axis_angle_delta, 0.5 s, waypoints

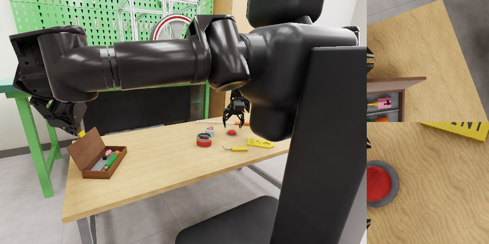R 458 -224 -274, 1 0 -100, 50 86 1, 80. L 489 567 -174, 51 -28 -81, -48 -88 0, 5. Camera -348 493 120, 85 -42 -33, -44 -90 0

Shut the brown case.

right position: 0.0 0.0 0.0; rotation: 0.03 -0.32 0.95 0.1; gripper: 8.0
left position: -3.9 -7.0 0.5; rotation: -0.09 0.84 -0.53 0.6; gripper: 0.3
